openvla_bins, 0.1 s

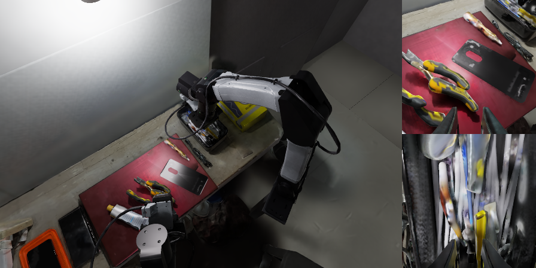R 11 -35 800, -6 38 92, 75 -59 29, 22. L -94 199 592, -8 -45 89, 99 -14 2, 21. Camera 759, 0 -48 -88

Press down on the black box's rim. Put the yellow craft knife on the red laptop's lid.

130 128 129 128 128 128 57 134 126 129 130 129 131 49
